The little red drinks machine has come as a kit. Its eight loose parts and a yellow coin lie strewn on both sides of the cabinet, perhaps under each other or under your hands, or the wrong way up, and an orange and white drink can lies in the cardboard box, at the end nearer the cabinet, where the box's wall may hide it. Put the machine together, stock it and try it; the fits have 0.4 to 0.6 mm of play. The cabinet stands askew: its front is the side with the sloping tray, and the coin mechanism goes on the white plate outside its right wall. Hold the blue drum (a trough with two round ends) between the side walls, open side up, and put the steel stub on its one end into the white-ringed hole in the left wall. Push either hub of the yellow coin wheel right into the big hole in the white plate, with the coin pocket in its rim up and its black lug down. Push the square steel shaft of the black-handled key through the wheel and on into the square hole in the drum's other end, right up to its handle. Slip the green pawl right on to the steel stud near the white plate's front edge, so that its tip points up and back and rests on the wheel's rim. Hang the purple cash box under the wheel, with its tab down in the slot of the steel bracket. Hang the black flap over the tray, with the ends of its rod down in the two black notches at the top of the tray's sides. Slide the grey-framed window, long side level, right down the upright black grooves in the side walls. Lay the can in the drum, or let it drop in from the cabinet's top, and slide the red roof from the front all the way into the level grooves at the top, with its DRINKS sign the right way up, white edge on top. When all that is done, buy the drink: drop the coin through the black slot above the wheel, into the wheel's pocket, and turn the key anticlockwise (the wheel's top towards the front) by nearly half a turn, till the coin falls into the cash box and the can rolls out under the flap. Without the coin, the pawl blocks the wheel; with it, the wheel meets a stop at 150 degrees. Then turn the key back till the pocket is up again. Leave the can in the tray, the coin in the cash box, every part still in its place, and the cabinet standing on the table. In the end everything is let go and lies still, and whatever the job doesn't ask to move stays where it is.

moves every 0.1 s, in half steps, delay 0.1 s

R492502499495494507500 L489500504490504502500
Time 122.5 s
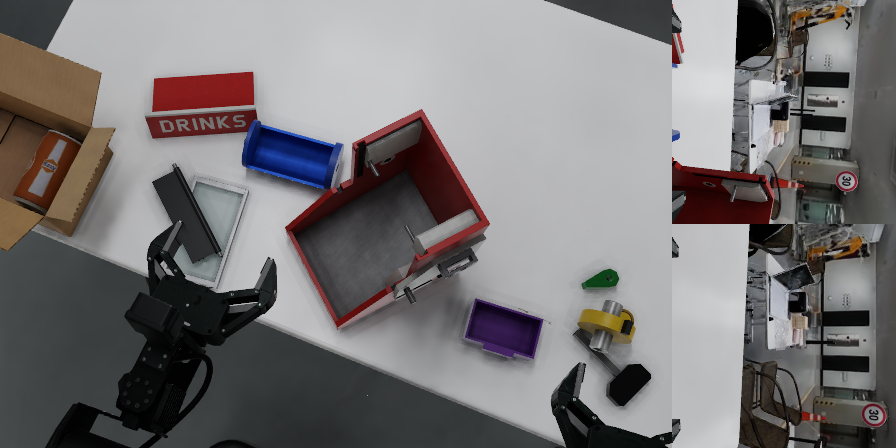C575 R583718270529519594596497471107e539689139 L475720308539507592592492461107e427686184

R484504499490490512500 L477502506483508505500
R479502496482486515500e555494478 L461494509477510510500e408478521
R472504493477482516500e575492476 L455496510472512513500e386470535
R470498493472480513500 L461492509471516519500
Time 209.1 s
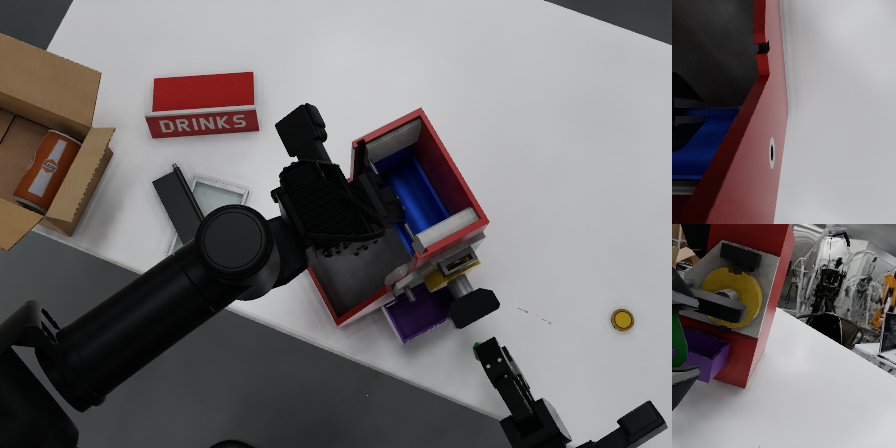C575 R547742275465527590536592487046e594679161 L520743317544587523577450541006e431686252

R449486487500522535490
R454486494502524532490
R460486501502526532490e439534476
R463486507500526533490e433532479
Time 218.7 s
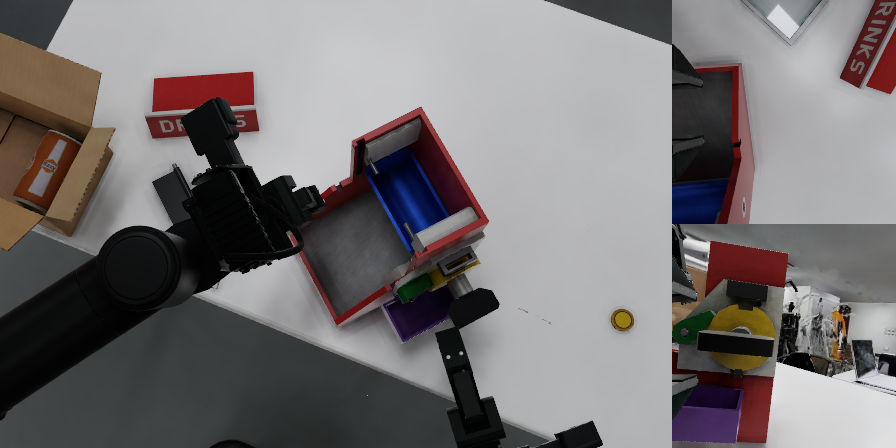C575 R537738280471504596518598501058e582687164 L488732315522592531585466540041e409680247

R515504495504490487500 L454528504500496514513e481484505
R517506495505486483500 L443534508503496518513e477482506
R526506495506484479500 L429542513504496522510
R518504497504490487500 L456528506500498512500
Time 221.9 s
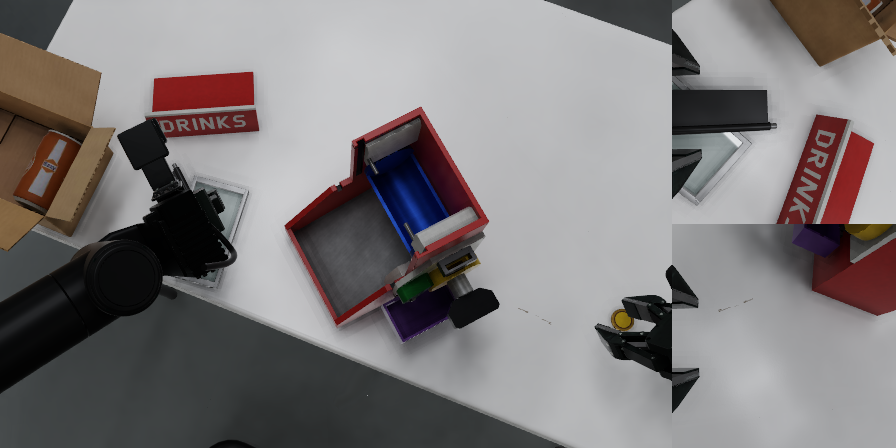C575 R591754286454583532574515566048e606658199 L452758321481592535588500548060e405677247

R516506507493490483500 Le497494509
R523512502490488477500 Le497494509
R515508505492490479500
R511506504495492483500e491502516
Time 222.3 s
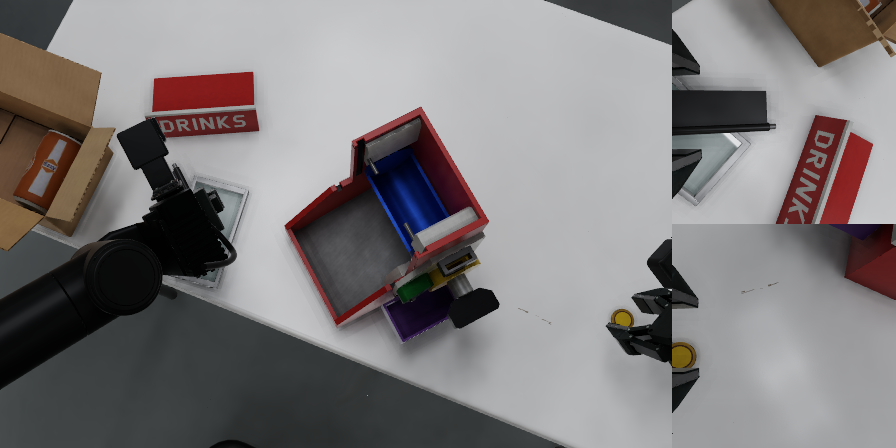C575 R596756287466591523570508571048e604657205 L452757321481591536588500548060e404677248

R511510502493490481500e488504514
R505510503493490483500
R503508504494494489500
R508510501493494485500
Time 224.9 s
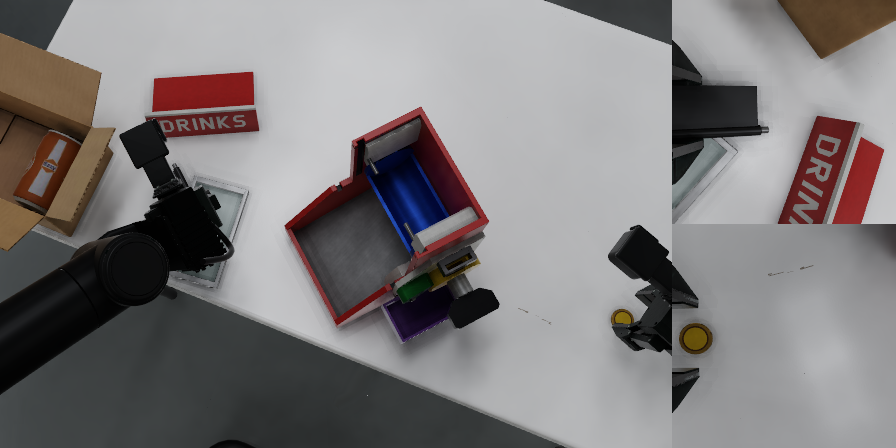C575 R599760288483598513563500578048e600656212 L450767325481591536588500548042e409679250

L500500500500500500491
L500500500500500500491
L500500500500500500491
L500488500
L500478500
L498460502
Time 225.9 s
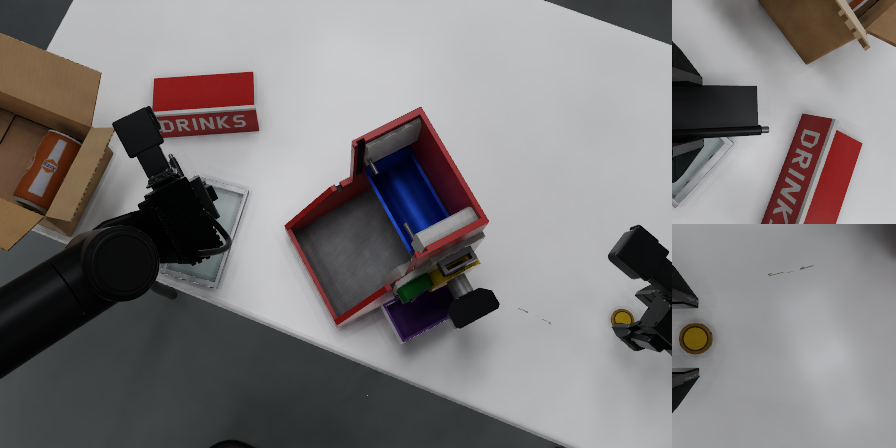C575 R599760288483598513563500578048e600656212 L450758325481591536588500548042e405676250

hold
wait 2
L519482493505500493490
L538464487512502486490
L555460480513502481490
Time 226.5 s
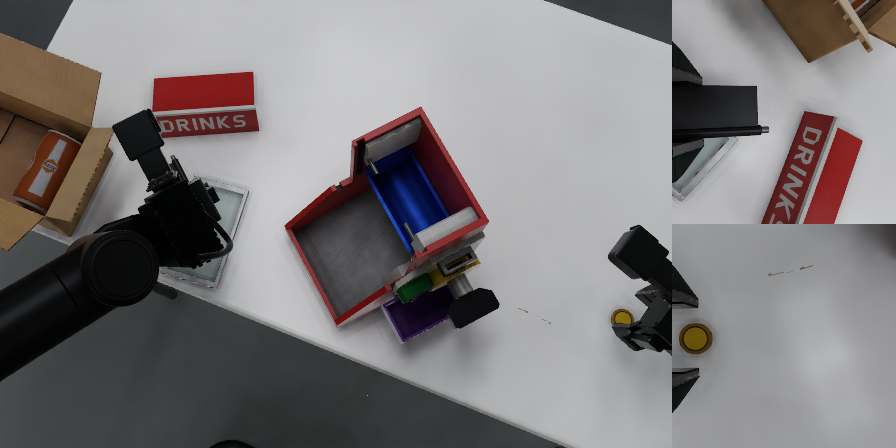C575 R599760288483598513563500578048e600656212 L453756324484591538588496548042e404676249

L559466475511502480490
L564470474510502478490
L566472474511502480490
L566472472509502480490
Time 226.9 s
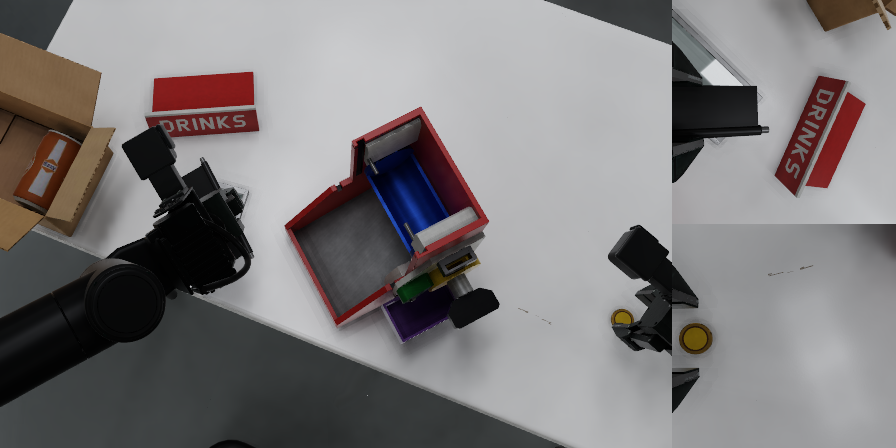C575 R599760288483598513563500578048e600656212 L466748319498588547586478545042e402677244

L568472472508502478490
L543484480506502487490
L543486480506502487490
L557478478507502482490
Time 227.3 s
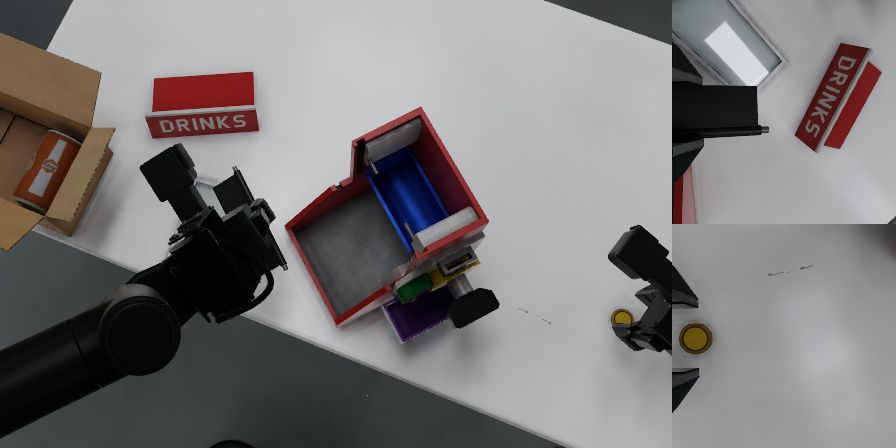C575 R599760288483598513563500578048e600656212 L476743316508585552584466543042e404680240

L570474469506502479490e520526466
L545484480503500485490e515520473
L545486480503500485490
L554480482507500482490
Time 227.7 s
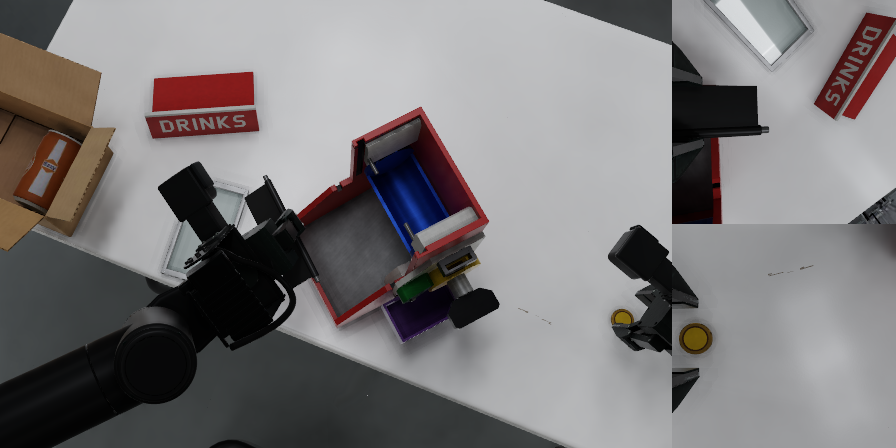C575 R599760288483598513563500578048e600656212 L486739312518581555579455541042e407683235

L562482475507500481490
L547488479505500485490
L538498487504500487490
L534504496502498489490
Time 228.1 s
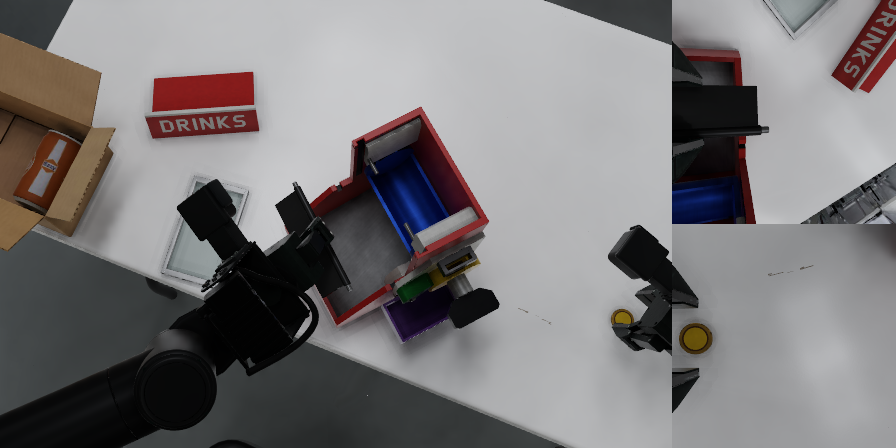C575 R599760288483598513563500578048e600656212 L495737308526577558574445538042e410686232

L530508497501498494490
L526502499503500493490
L522502500503500493490
L512502500
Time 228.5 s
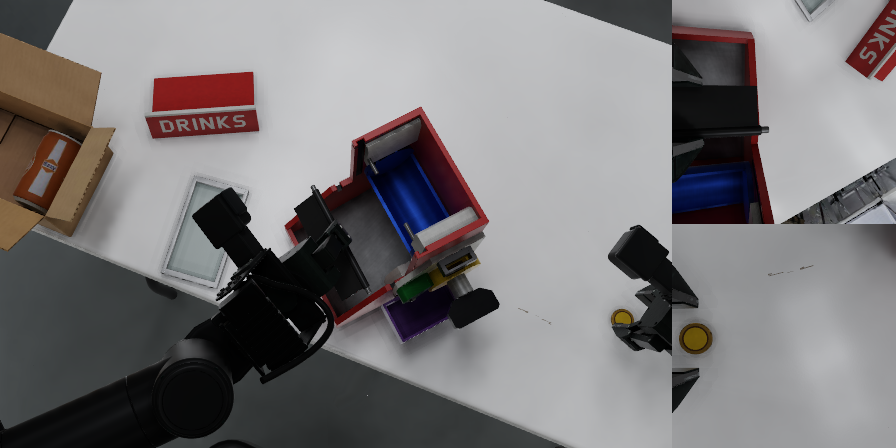C575 R599760288483598513563500578048e600656212 L500738308530574560571441538042e413688231

L511504502
L511508506
L513510506
L511508504
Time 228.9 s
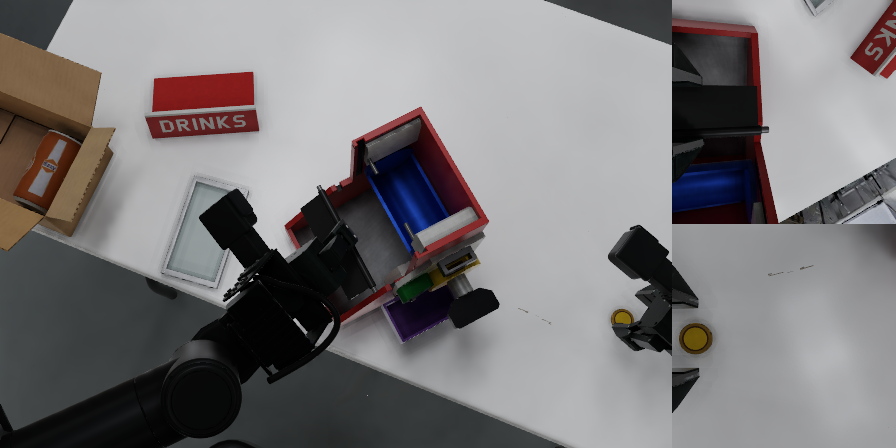C575 R599760288483598513563500578048e600656212 L502739308530574560571440538042e415689231

L509504503
L505500503
L504500501
hold
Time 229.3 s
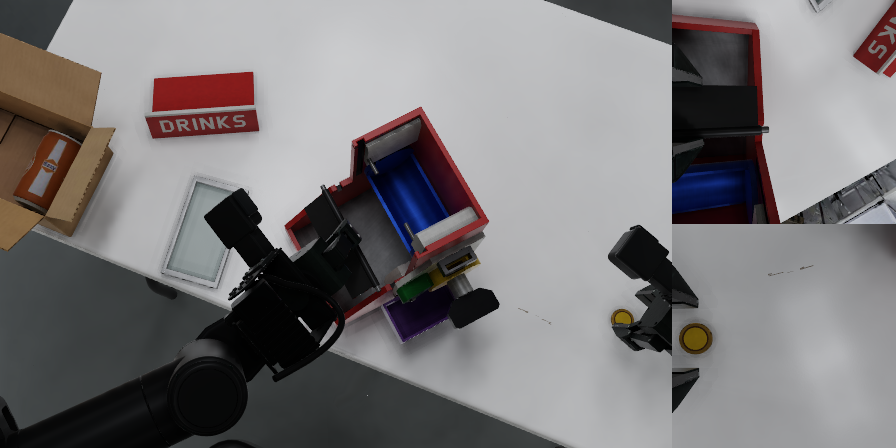C575 R599760288483598513563500578048e600656212 L503740309531574560571440538042e417689231

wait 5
L505506503
L511512504498500498490
L515518505495500497490
L518520507
L511512506
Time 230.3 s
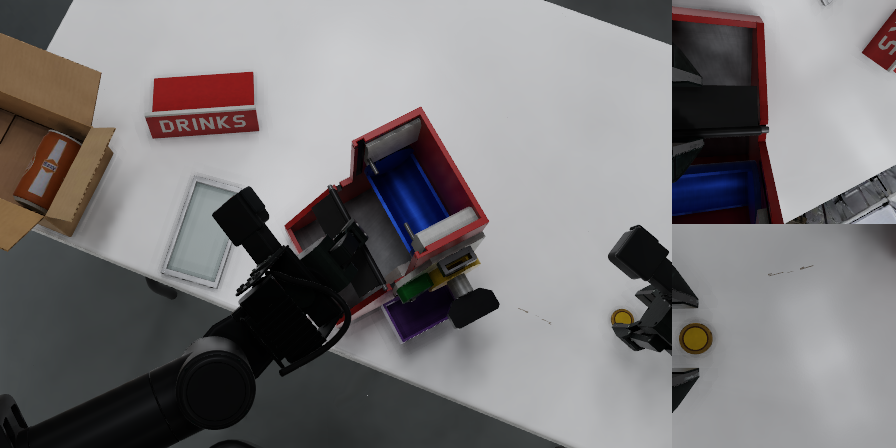C575 R599760288483598513563500578048e600656212 L506743310532574559570440539042e419690232

L511510504498500498490
L511512506495500497490
L509508504
L506504501
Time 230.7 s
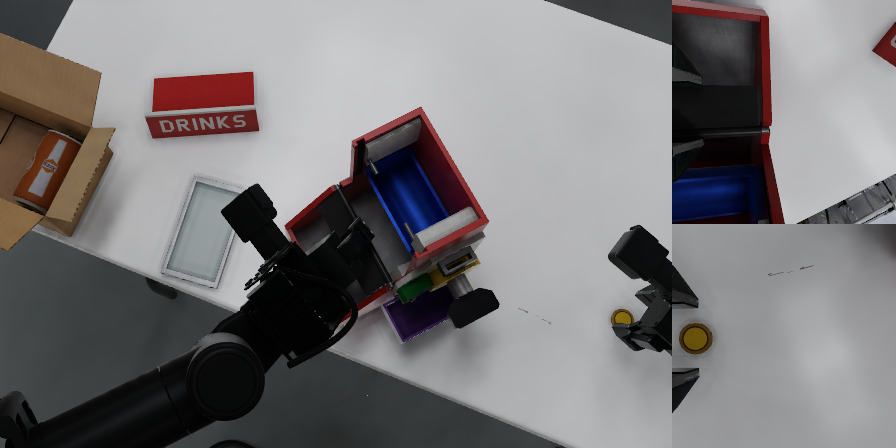C575 R599760288483598513563500578048e600656212 L507745311532575557569440540042e421691233

L502506500
L500508498
L500508498
L498508500
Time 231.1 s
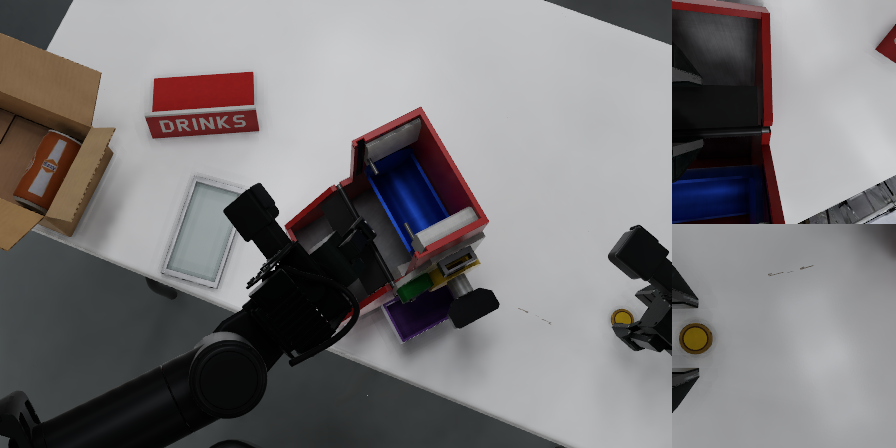C575 R599760288483598513563500578048e600656212 L508746311533575557569440540042e422691233

L498506502
L498502502
L497502505
L496502503502500502490
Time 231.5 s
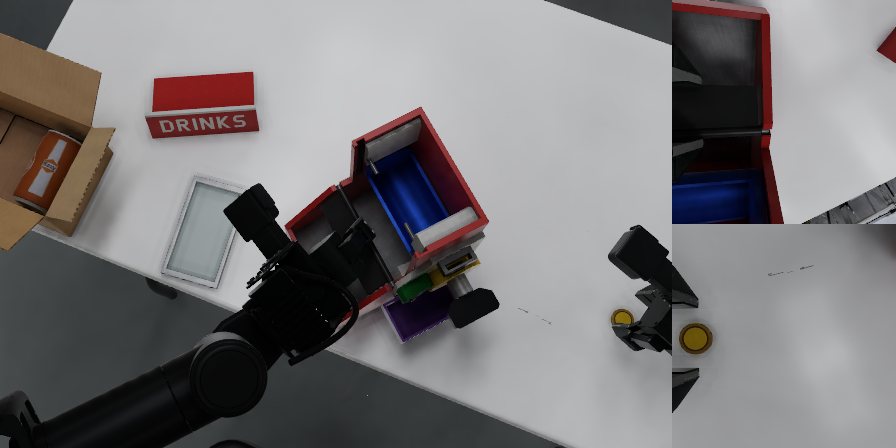C575 R599760288483598513563500578048e600656212 L508747311533575557569440540042e422691233

L498502502505500503490
L498502502507498503490
L496504501507498503490
L498502500
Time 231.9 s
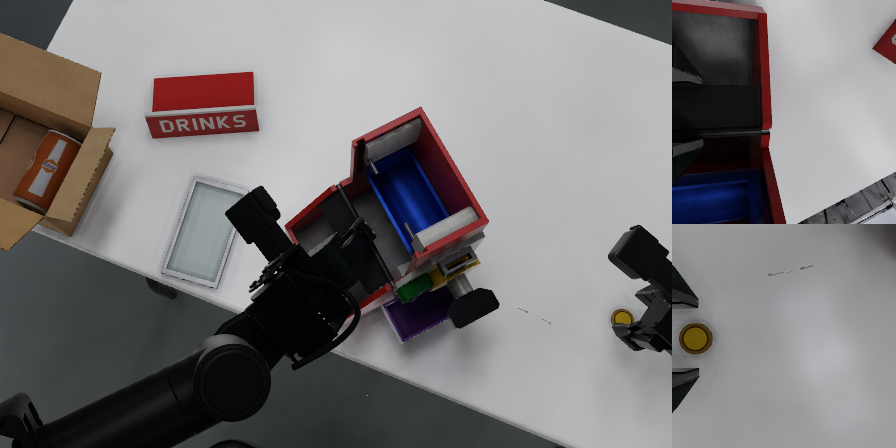C575 R599760288483598513563500578048e600656212 L508747312531574560570439538042e423691233

L500502500
hold
hold
hold
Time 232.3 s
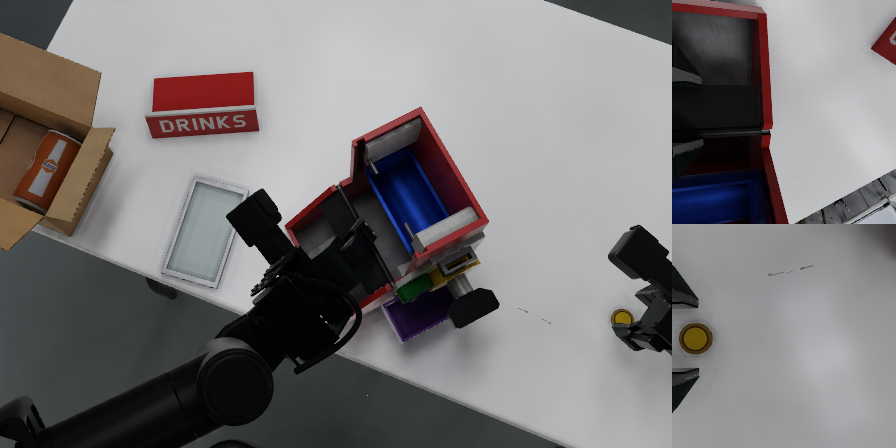C575 R599760288483598513563500578048e600656212 L508748311531573561570440538042e423691232

hold
L500504500
L500508500500502500490
L500506500500502500514
L500502500500502500514
L500500500500500500512
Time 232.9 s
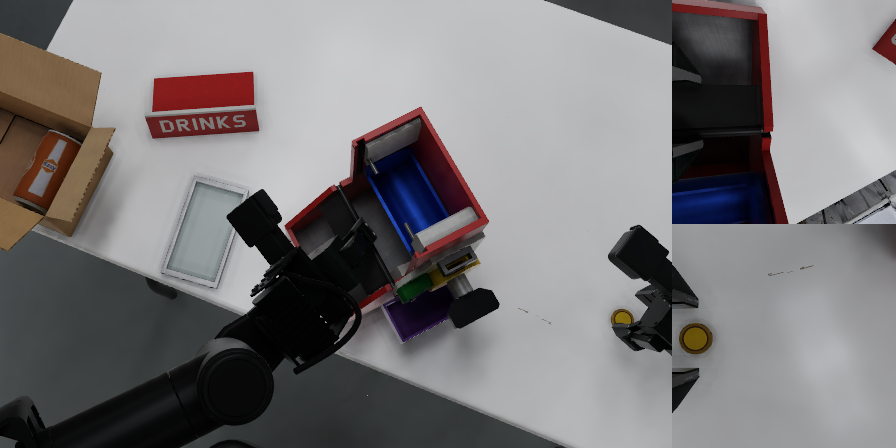C575 R599760288483598513563500578048e600656212 L508748312531573560570439537047e423691232

hold
hold
hold
hold
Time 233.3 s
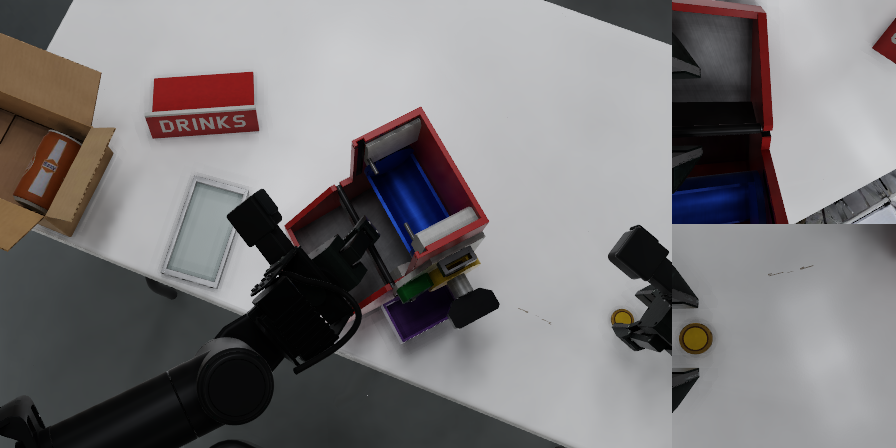C575 R599760288483598513563500578048e600656212 L508748312531573560570439537055e423691232

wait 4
L497492492
L491482483
L486472478500502500500
L481468475500504502500
L473480487497516509500
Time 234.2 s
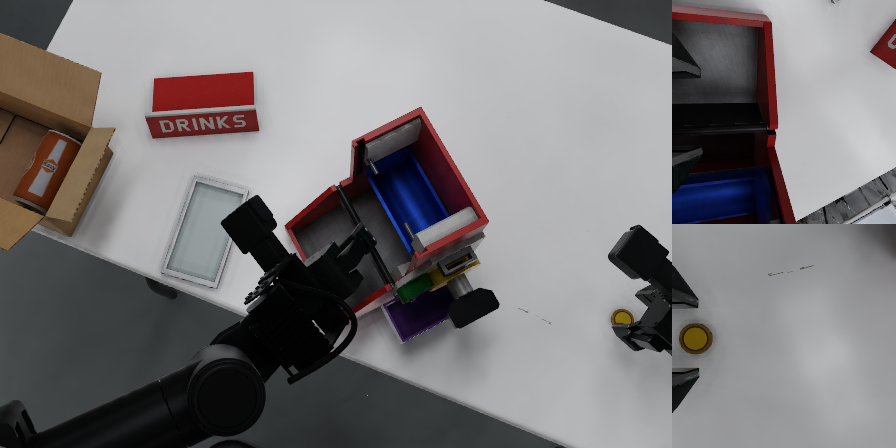C575 R599760288483598513563500578048e600656212 L506744308531574560571440537055e419690232

L467492496494526513500
L453500512495530519507
L451506519496530521507
L443514524496528521515
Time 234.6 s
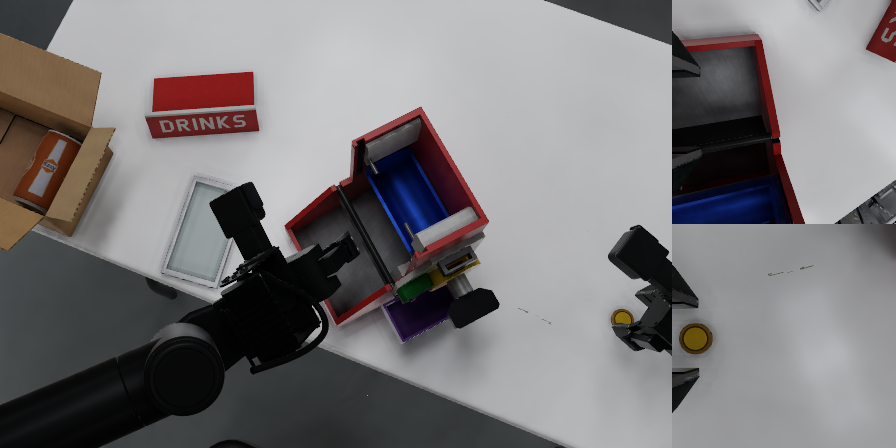C575 R599760288483598513563500578048e600656212 L499745306534581548584451524060e409684238

L440518529494528523511
L438520529492528524517
L437520532492526524512
L434522530492526524518
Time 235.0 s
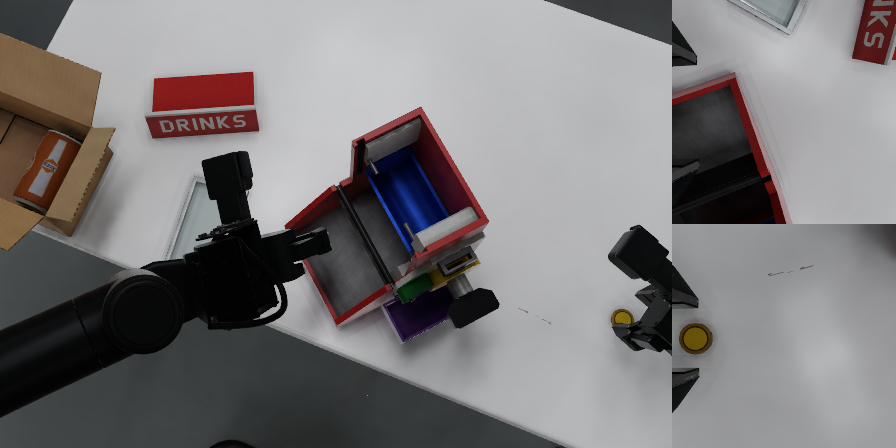C575 R599760288483598513563500578048e600656212 L487750310529589536594466508078e404676248

L434522528490526522512
L432522528488526523515
L430522529486526523510
L436518528485522521506
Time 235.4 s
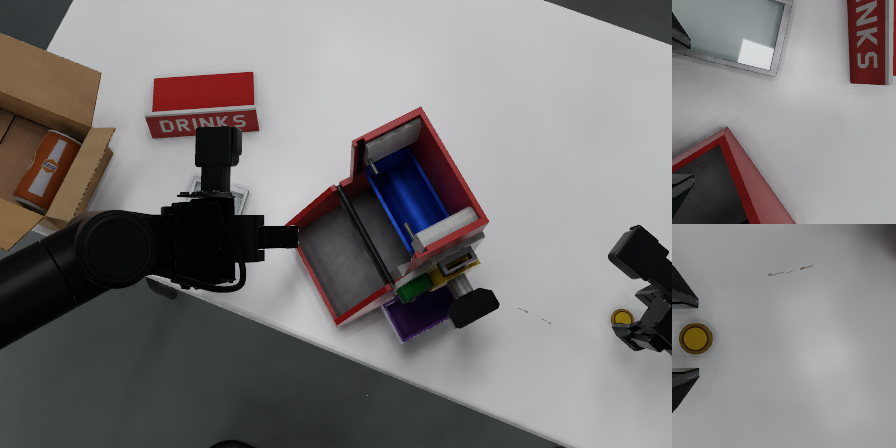C575 R599760288483598513563500578048e600656212 L474755313520596522598482491096e403670256

L444514526487518519500e520490533
L461510519490514514500
L474510513490510510500
L477510508490510510500
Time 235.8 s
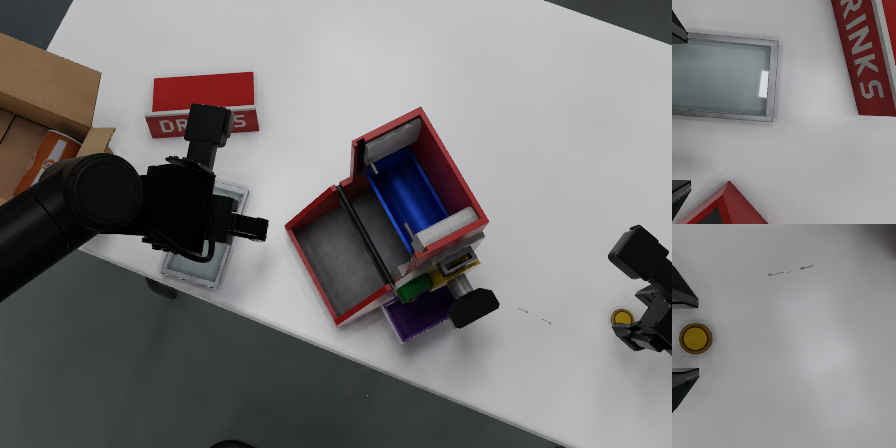C575 R599760288483598513563500578048e600656212 L464759316510599511598492482097e407668262

L479510510492508510500
L485506509493506507500
L489506506495506505500
L491506504495506505500
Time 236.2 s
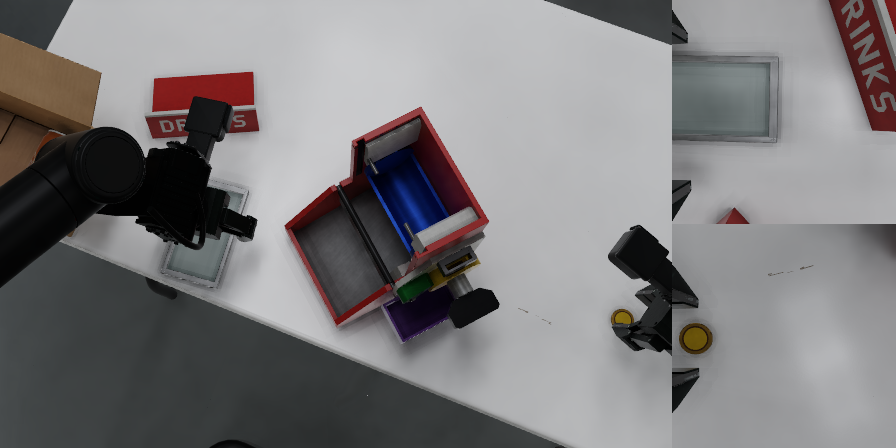C575 R599760288483598513563500578048e600656212 L460760318505600506597497477097e410667266

L490508502493506505500
L492508501493504505500
L492508503493504507500
L498504502497504505500
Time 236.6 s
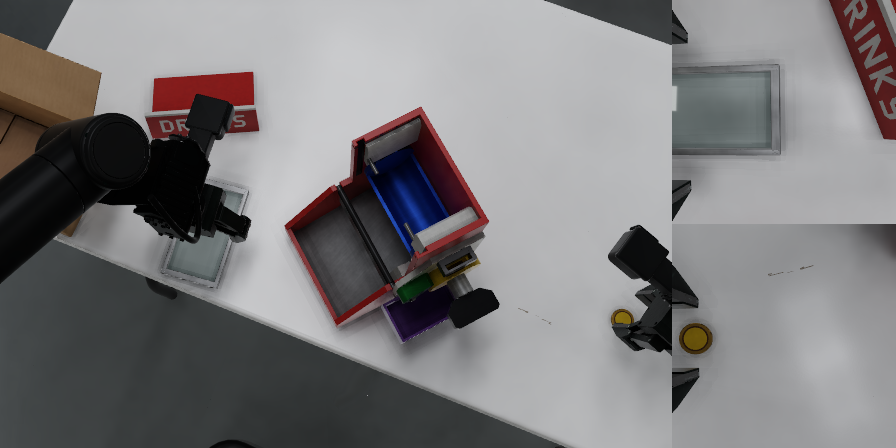C575 R599760288483598513563500578048e600656212 L457762318501600501597500474097e413667268

L505500503
L502498500
hold
hold
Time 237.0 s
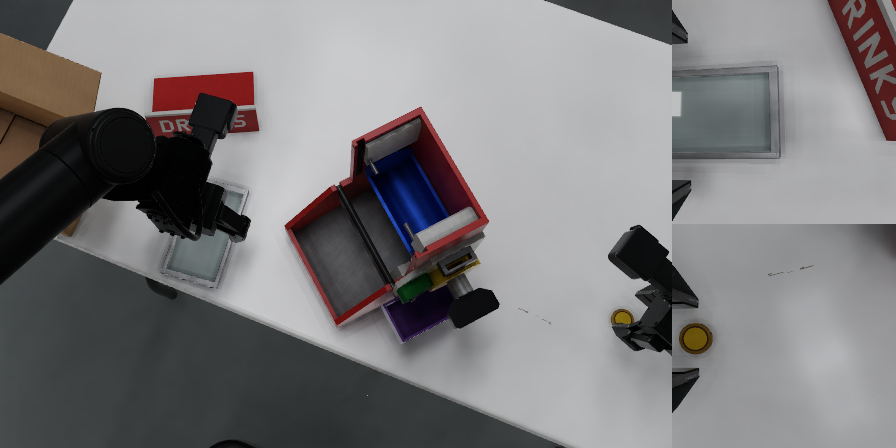C575 R599760288483598513563500578048e600656212 L457762318499600501596501473097e415667269

hold
hold
L500520498
L500542498
L503546495
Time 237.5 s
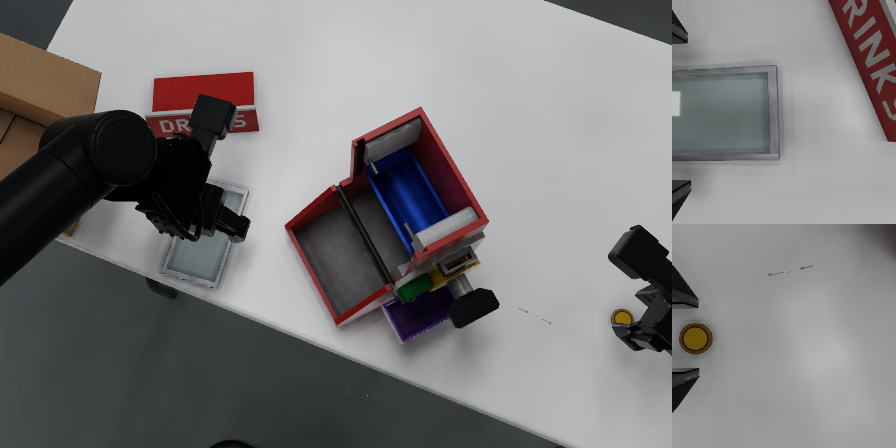C575 R599760288483598513563500578048e600656212 L457766318499600501596501473097e416668269

L506540497
L504526501
L504514499
L504506501500498498487
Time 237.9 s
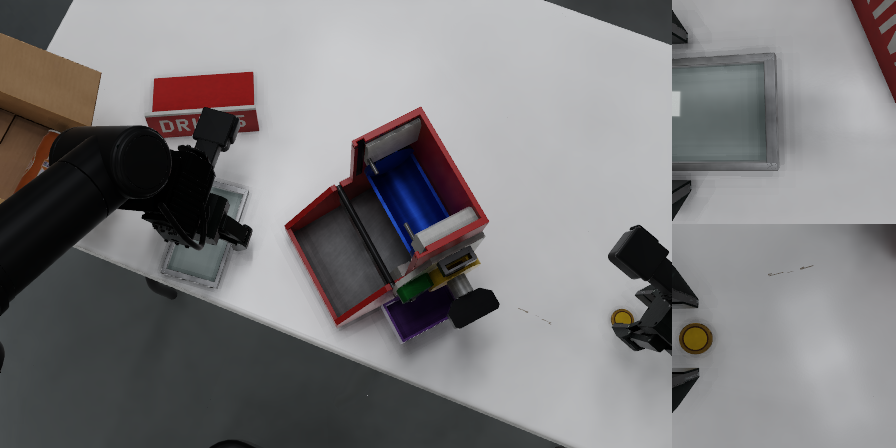C575 R599760288483598513563500578048e600656212 L457772317499600500596501473097e420670269

L504502501500500498487
L502500502500500500490
hold
hold
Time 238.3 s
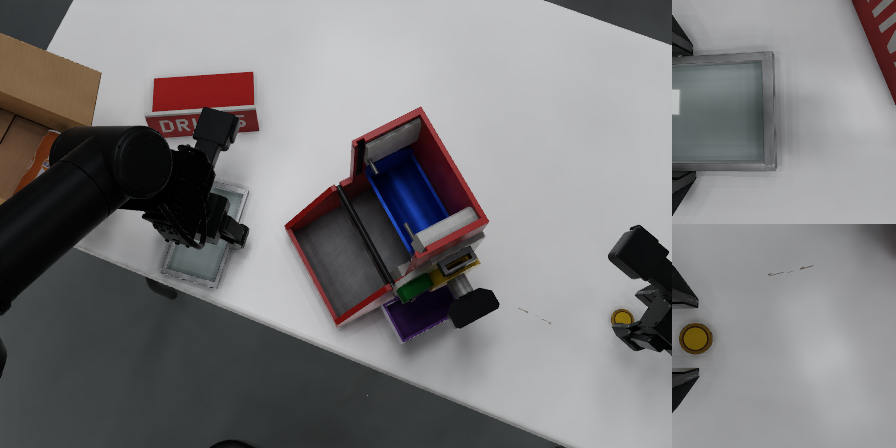C575 R599760288483598513563500578048e600656212 L457772317500600500596500473085e420670270

hold
hold
L500500500500500500485
L500500500500500500485
L500500500500500500489
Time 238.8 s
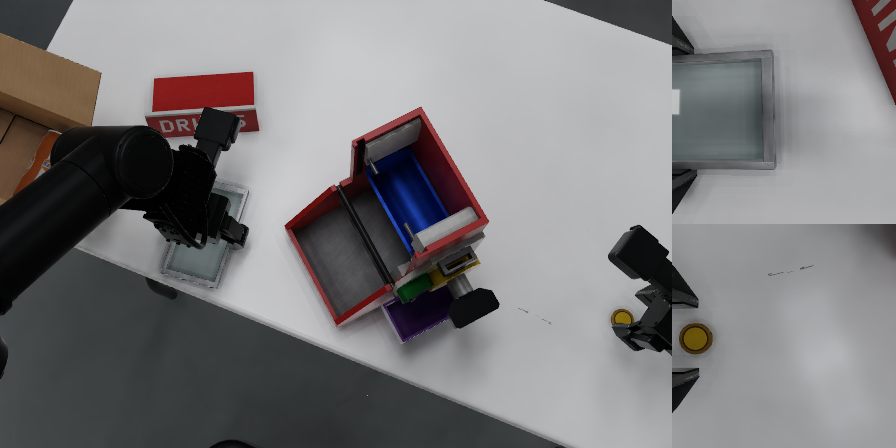C575 R599760288483598513563500578048e600656212 L457772317500600500596500473081e420670270

L500500500500500500491
L500500500500500500491
L500500500500500500491
L500490500
L500478500
L498460502
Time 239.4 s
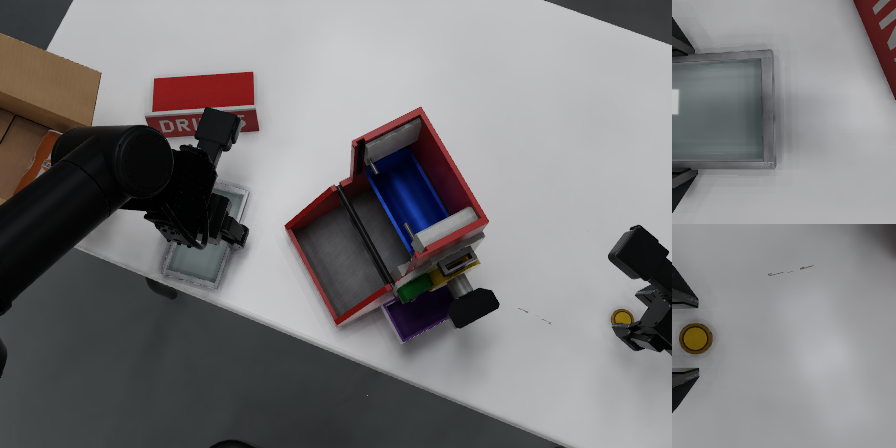C575 R599760288483598513563500578048e600656212 L458770317500600500596500473080e419669270

L496448503
L497466505
L495488505
hold
